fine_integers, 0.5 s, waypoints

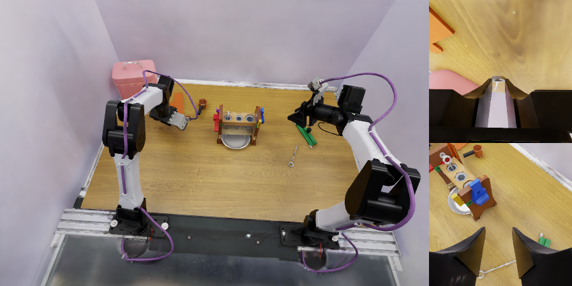R 396 -242 205, 61 70 -38, 76 -66 -1, 44. L 464 318 50, 25 13 -96, -92 33 -19, 21. Camera -171 36 843, 54 2 -84, 6 -100 2
39584,-24177,20450,-20738,-9406,-13917,4433,46401,31817,4975,-16661,23248,-564,2055

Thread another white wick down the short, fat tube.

39593,-24187,20443,-20751,-9384,-13907,4524,49276,24770,9419,-18714,22081,-4774,0
